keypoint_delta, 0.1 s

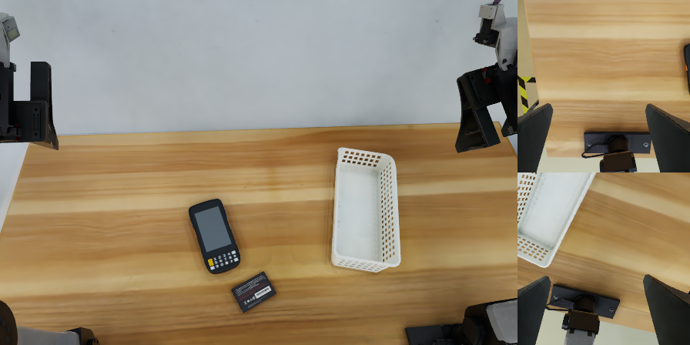R 361 424 341, -16 91 39, 93 0 37, 87. L -314 418 305, -4 88 47, 100 1 7, 87. Camera 725, 4 85 53, 100 -4 0

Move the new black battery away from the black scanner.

R474502485500504478486499507
